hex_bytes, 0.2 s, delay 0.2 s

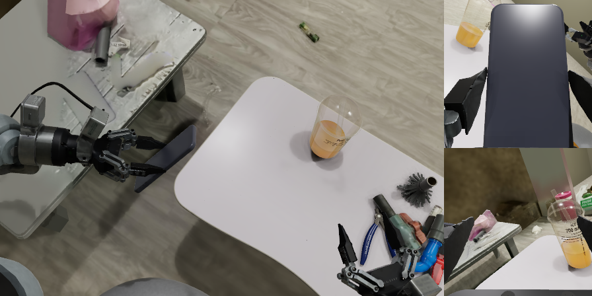R 227 714 164, -27 -9 96, 88 38 29, 92. L -106 767 290, 99 15 -6, 4 -55 -83, 75. Camera 930, 0 93 37, 100 0 0

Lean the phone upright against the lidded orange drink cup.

82572F89495C83B8A10009198C2A6D6378328244CA
